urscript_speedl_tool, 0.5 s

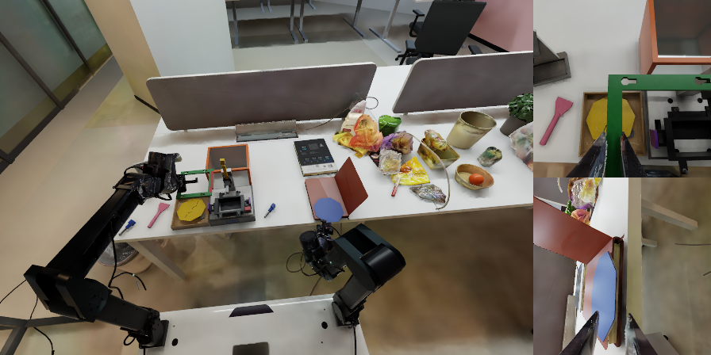R 223 795 400, 50 34 80, 3 91 -41, 21. L -336 601 483, -7 77 64, 99 0 10, 14. Camera 831, -3 77 64, 100 3 0

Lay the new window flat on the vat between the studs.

speedl(in_tool([0.000, -0.001, 0.000, 0.00, 0.00, 0.00]), a=5) # right
rq_move(191) # right
speedl(in_tool([0.000, 0.000, 0.000, 0.00, 0.00, 0.00]), a=5) # left
rq_move(255) # left
